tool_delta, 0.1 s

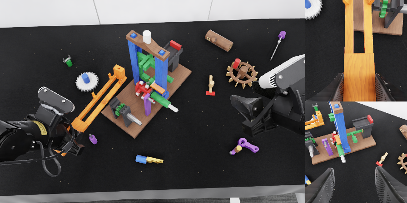R 166 409 228, -44 61 66, 84 2 54, 48. L -205 566 219, 20 90 40, 86 3 -52, 36. Camera 704, -2 88 47, 100 2 0

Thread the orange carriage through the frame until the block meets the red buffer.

R500500500500500500501 L490517491494500508464
